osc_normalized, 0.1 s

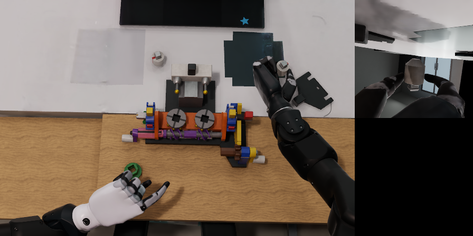R 659 -206 60, 78 -50 -37, 50 86 -10, 29, tips 10 91 163, 10 143 177, -5 100 117, -19 108 113, -38 117 111. L 337 58 123, 67 -63 -40, -16 -64 75, 52, tips 9 94 159, 11 167 162, 26 112 111, 34 109 111, 57 108 108. Camera 119 -9 1117, 35 3 -94, 10 -100 0

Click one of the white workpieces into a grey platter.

[-0.143, 0.024, 0.073, 0.108, 0.129, 0.016, 0.63, 0.000, 0.000, 0.000, 0.000, 0.000, 0.000, 0.000, 0.000, 0.000, 0.000, 0.000, 0.000, 0.000, 0.000, 0.000, 0.057, -0.037, -0.061, 0.005, 0.011, 0.011, -0.54, 0.000, 0.000, 0.000, 0.000, 0.000, 0.000, 0.000, 0.000, 0.000, 0.000, 0.000, 0.000, 0.000, 0.000, 0.000]
